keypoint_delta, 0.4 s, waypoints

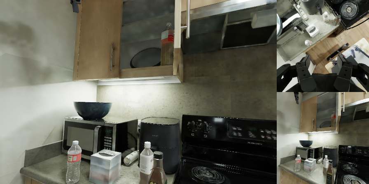R -262 -387 508, 16 98 15, 51 5 -86, 58. Camera 412, 0 -8 100, 100 -3 0

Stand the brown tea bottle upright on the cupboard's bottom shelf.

R558663472548474537550478549
